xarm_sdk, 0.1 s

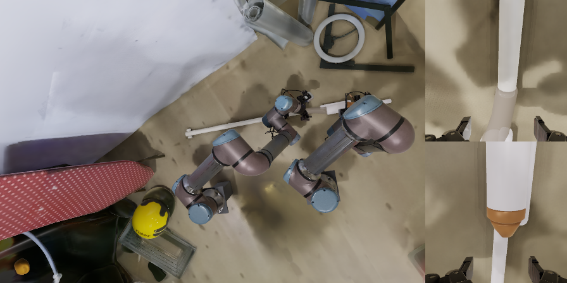R 370 -597 76, 10 -32 -94, 99 -2 11, 71. L 410 -326 74, -19 -42 -89, 98 -2 -21, 81. Camera 393 -252 1745, -3 31 -95, -20 -93 -30
right.set_servo_cartesian([370.1, -597.5, 76.5, 173.2, 18.5, 86.7])
right.set_gripper_position(694)
left.set_servo_cartesian([409.5, -326.5, 74.0, -166.9, 24.5, 94.5])
left.set_gripper_position(783)

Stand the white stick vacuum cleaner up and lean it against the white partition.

right.set_servo_cartesian([371.3, -602.7, 57.4, 173.2, 18.5, 86.8])
right.set_gripper_position(668)
left.set_servo_cartesian([406.1, -333.9, 57.7, -167.0, 24.4, 94.5])
left.set_gripper_position(775)
